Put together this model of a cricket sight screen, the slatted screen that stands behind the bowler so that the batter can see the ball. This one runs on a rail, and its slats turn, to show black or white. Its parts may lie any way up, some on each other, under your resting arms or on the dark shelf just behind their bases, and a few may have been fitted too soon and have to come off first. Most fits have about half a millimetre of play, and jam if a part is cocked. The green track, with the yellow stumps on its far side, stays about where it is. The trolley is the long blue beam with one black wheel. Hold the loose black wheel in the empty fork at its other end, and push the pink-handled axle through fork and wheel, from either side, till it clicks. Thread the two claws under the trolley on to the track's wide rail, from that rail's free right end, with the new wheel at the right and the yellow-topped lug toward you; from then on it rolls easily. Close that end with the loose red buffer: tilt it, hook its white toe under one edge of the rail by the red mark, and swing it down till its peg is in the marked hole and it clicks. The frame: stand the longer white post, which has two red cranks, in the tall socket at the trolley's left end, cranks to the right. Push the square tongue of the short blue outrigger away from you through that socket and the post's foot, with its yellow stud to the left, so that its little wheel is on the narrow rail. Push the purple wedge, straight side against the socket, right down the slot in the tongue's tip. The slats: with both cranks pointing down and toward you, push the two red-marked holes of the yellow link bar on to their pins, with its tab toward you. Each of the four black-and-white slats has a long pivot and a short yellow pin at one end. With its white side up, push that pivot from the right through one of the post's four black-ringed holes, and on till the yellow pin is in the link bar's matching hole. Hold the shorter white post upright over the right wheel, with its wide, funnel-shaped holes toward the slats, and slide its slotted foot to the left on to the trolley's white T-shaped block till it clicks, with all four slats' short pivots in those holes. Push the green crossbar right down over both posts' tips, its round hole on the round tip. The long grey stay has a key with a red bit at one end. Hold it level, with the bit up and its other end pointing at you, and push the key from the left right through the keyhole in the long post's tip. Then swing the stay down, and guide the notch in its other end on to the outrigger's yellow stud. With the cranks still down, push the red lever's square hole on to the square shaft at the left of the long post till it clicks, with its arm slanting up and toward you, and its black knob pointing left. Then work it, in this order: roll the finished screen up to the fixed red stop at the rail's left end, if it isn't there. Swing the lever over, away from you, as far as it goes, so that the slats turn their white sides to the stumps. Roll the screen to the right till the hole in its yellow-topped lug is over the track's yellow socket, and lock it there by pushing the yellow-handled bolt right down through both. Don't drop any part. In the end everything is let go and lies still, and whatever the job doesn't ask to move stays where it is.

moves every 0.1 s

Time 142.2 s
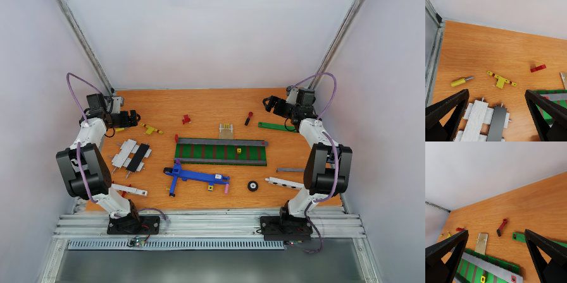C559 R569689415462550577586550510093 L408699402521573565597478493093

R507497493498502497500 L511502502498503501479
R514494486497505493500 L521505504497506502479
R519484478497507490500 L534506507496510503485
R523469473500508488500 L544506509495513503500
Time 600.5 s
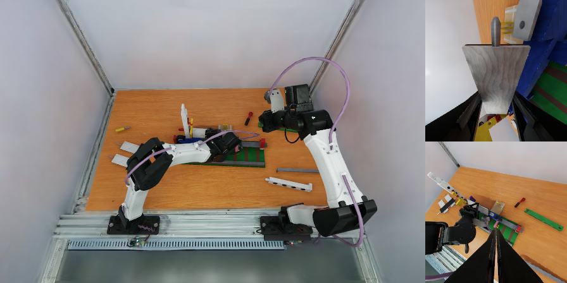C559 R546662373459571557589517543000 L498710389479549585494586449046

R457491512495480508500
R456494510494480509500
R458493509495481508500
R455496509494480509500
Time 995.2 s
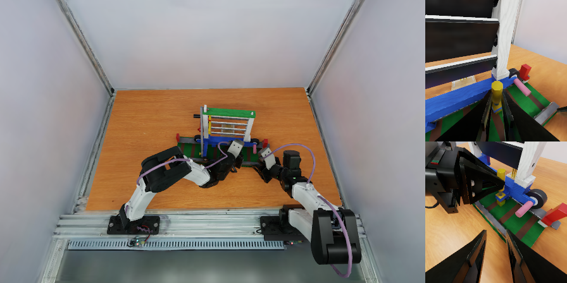C559 R550722356443558559572501569031 L533716376551524582585499447014

L500507500
L500507500
L500507500
L500507500
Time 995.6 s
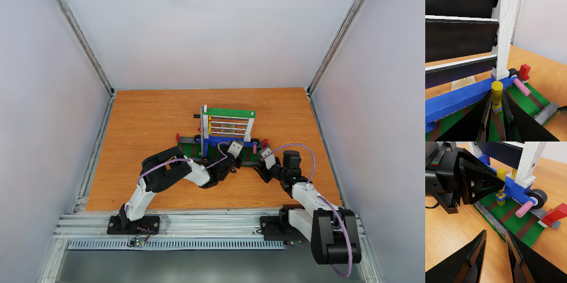C559 R550722356443558559572501569031 L534716376552523582585499447014

L500507500
L500507500
L499507500
L499507500
L500507501
L501507502
L502508500
L503508498
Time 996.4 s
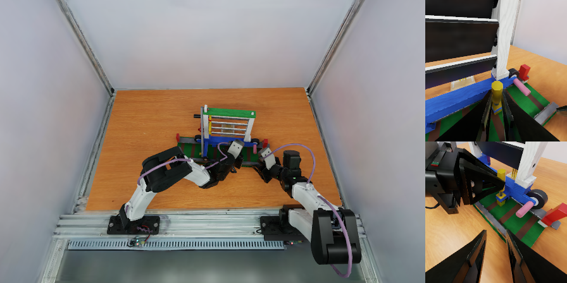C559 R550722356443558559572501569031 L534716376552523582584499446014

L503508496
L502509495498500502490
L501509497498500502490
L500509500498499502490
L500509500498499502490
L501508500498499502490
L500509500498499502490
L500509500498499502490
L501509500498499502490
L501509500498499502490
L500509500498499502490
L500508500498499502490
L500508500498499502490
L500509500498499503490
L500509500498499503490
L500509500498499503490
L500509500498499503490
L501508500498501502490
L502508499498503502490
L502508499498504503490
L503508498498506503490
L503509497498507503490
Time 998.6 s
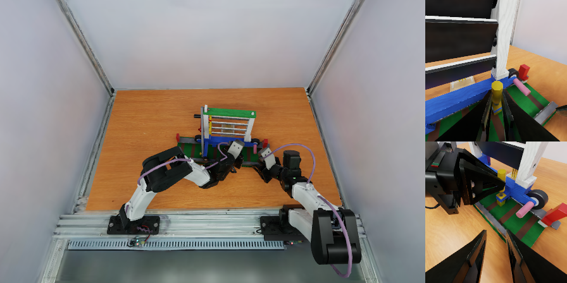C559 R550722356443558559572501569031 L534716376553523582584500446014

L504508496498508502490
L503508496498508502490
L503509496497508503490
L503509496497508503490
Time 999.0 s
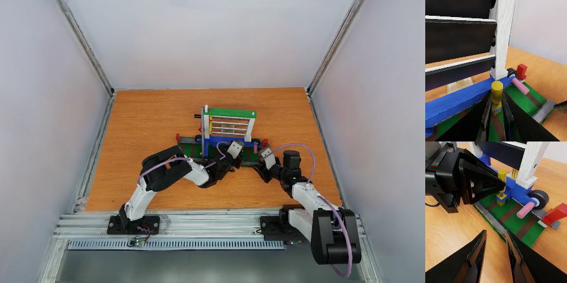C559 R550722356443558559572501569031 L535717376557522579581500442014

L503509496497508503490
L502509496497508503490
L501509496497507503490
L501509497497507504490
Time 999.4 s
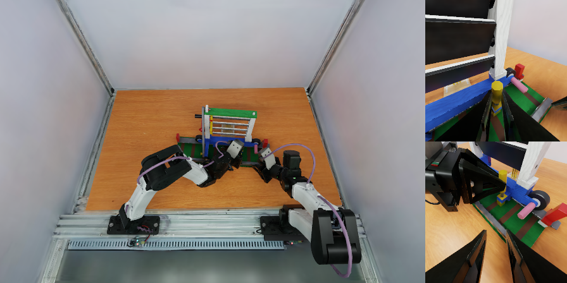C559 R550722356443558559572501569031 L535717376561521576578499438014

L501509497497507504490
L501509497497508504490
L500509497497507504490
L499509496497507504490
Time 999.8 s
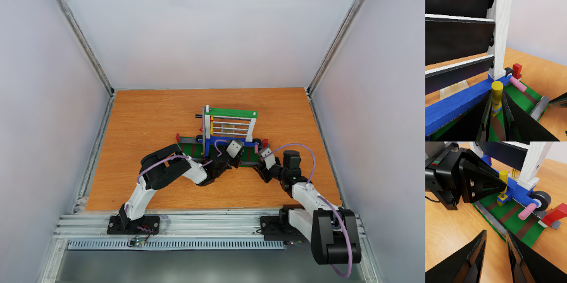C559 R550722356443558559572501569031 L535717376565521573575499434014

L499509496497507505490
L499509496497507505490
L499509496497507505490
L499509497497506505490
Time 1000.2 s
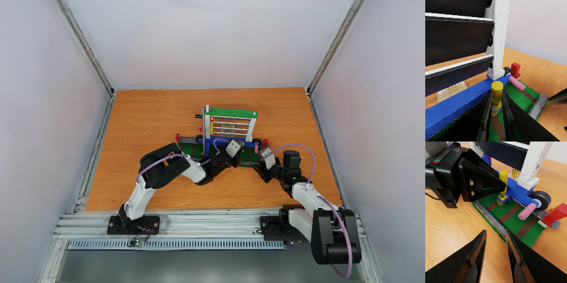C559 R550722356443558559572501569031 L535717376568521570572499431014

L498509498497505505490
L498508498497504505490
L498508498498503505490
L498508498498503505490
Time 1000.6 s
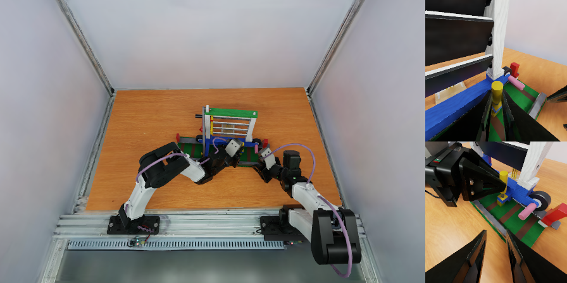C559 R550722356443558559572501569031 L535717376570522568570498429014

L498508498498502505490
L498508498498502505490
L498508498498502505490
L498508498498502505490
L498508498498502505490
L498508498498501505490
L498508498498501505490
L498508498498501505490
L498508498498501505490
L498508498498501505490
L497508498498501505490
L496508498498501505490
L496507498498501505490
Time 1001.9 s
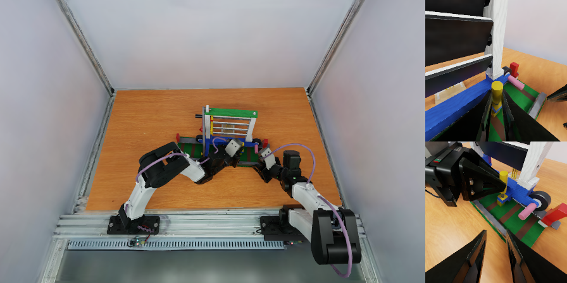C559 R550722356443558559572501569031 L535717376570522568570499428014

L495507498498501505490
L494507499498501505490
L493507499498501505490
L493507499498500505490
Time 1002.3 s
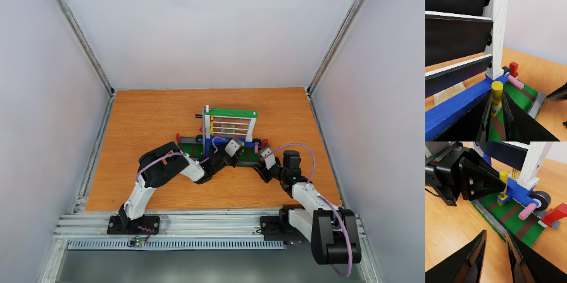C559 R550722356443558559572501569031 L535717376571522567569498427014

L493507499498500505490
L493507499498499505490
L494507499498500505490
L494507499498499505490
L494507499498499505490
L494507499498499505490
L494507499498499505490
L494507499498499505490
L494507499498499505490
L494507499498499505490
L494507499498499505490
L494507499498499505490
L494506499498499505490
L494505499498499505490
L495504497498500505490
L496503496498500505490
L496502496498500505490
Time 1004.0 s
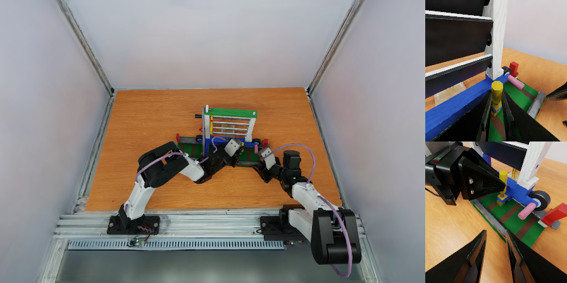C559 R550722356443558559572501569031 L535717376571523567569498427014

L496501497498500505490
L496500499499499504490
L498496499
L498495499
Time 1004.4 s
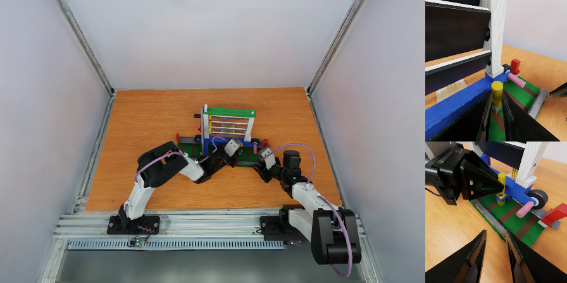C559 R550722356443558559572501569031 L534718376570525567569499427014

L498495498
L498495498
L498496499
L498496499
L498495499
L498496498
L498496498
L498495499
L498496499
L498496499
L499497499
L499498499
L499500499
L499502499
L498504500
L497506501
L497507501
L497509501
L497511501
L497514501
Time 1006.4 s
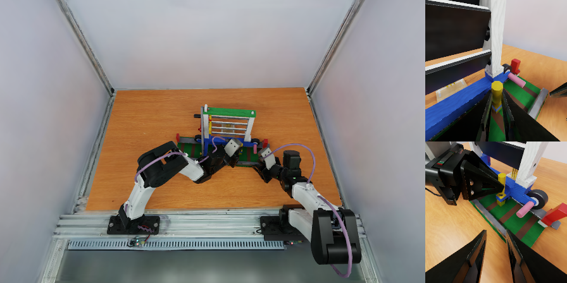C559 R550722356443558559572501569031 L534719376570525567569499427014

L497513501
L497512501
L497509500
L497508501
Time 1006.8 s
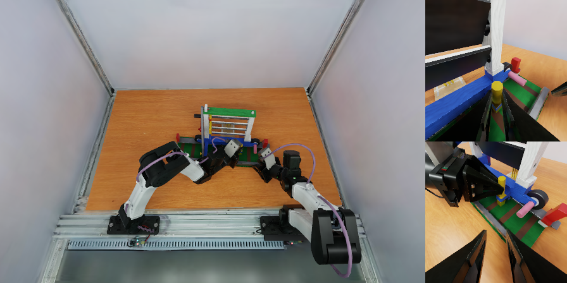C559 R550722356443558559572501569031 L534720376571525566569499427014

L497508501
L496508501
L497508501
L497507500
L497507500
L497507501
L496507501
L497507501
L497507501
L498508499
L499508498
L500509498
L500510498
L499511499
L498510500
L496511500
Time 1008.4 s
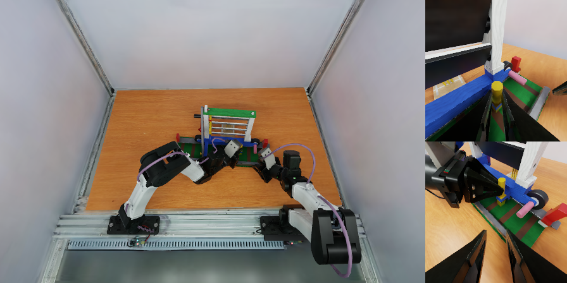C559 R550722356443558559572501569031 L534721376571525566569499427014

L495512501
L496511500
L496511500
L496511500499499503490
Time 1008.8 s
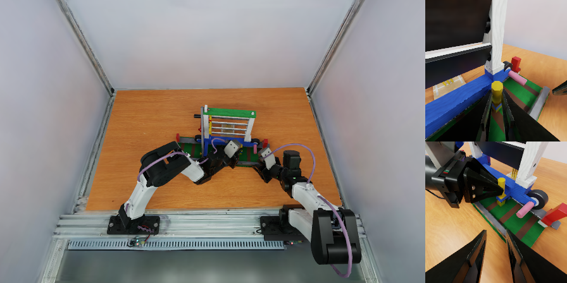C559 R550722356443558559572501569031 L534721376571524567569499427014

L496512500499499503490
L496512500499499503490
L496511500499499503490
L496511501499499503490
L496511501499499503490
L496511500499499503490
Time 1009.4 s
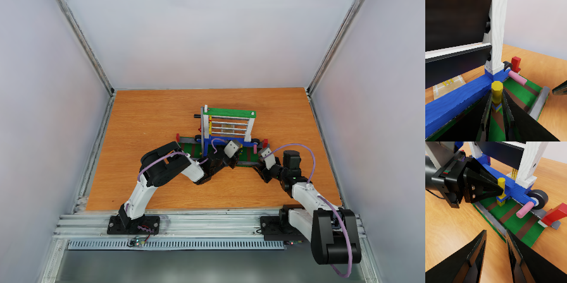C559 R550722356443558559572501569031 L534721376571524567569499427014

L497511500499499503490
L497511500499499503490
L497511500498499503490
L497511500498499503490
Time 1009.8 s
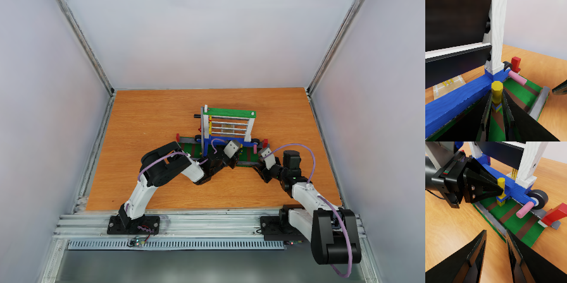C559 R550722356443558559572501569031 L534721376571523567569499427014

L498510499498499503490
L499509498498499503490
L500506498498499503490
L500504498498499503490
L501504497498500503490
L501504497498500503490
L501504497498500503490
L501504497498500503490
L501504498498500503490
L501504497498500503490
L500504498498500503490
L500504498498499503490
L500504498498499503490
L500504498498499503490
L501504497498500503490
L501504497498500503490
L501504497498500503490
L501504497498500503519
L501504497498500503519
L501504498498500503517
L509477504504500494500
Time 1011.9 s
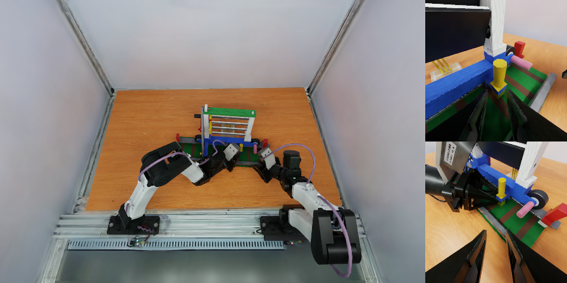C559 R550722356443558559572501569031 L532728375568533565569501427032

L509477504505500493500
L509477503505500493500
L510477503505500493500
L510477503504500493500
L506475500505500493500
L502473496505500493500
L497472492504500494500
L493471489504500494500
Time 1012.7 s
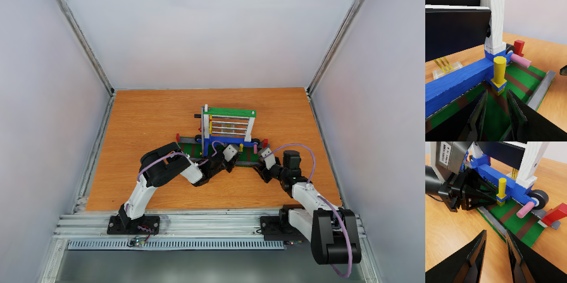C559 R550722356443558559572501569031 L530728373568534565568502427032

L491465486504500493500
L490458488504499492500
L490451489505499492500
L491445489506499490500
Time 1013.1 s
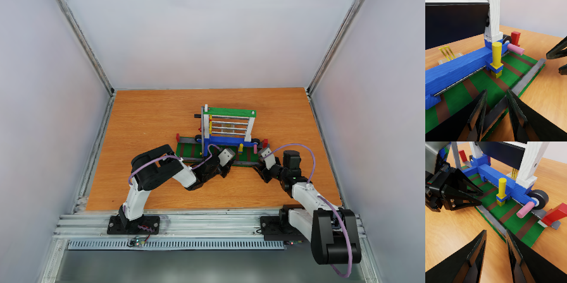C559 R550722356443558559572501569031 L523728366567541562568502426032

L494440492508499488500
L498433495510498485500
L506432503511498482500
L512433509512498481500
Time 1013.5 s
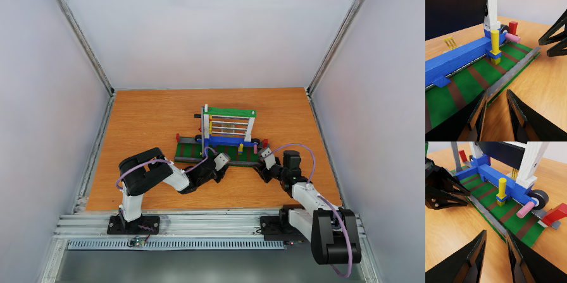C559 R550722356443558559572501569031 L517728360564547560567504426032

L517433514513498479500
L518434515513497479500
L519432516513498478500
L519432516513498478500
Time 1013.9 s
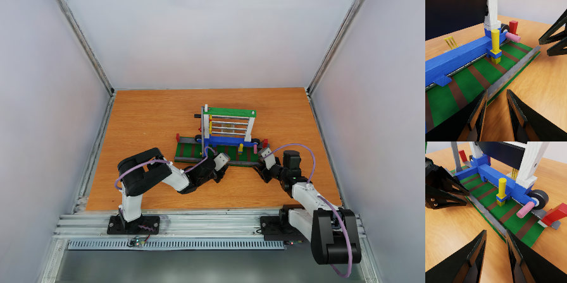C559 R550722356443558559572501569031 L517727360564547561567505426032

L519434515513498478500
L518441514512498480500
L516452512510498483500
L514464509508499486500
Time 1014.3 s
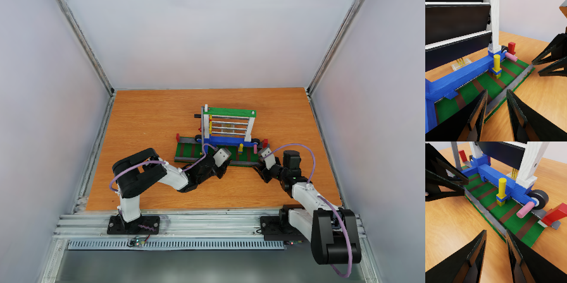C559 R550722356443558559572501569031 L520717362567537564568503427032

L510474506506500489500
L507481503505500491500
L505486502503500493500
L503491501502500496500
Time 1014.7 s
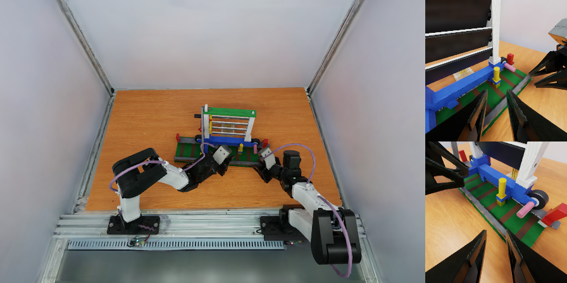C559 R550722356443558559572501569031 L522712364569529566569501428032

L502497500
hold
L500502499
L500503499
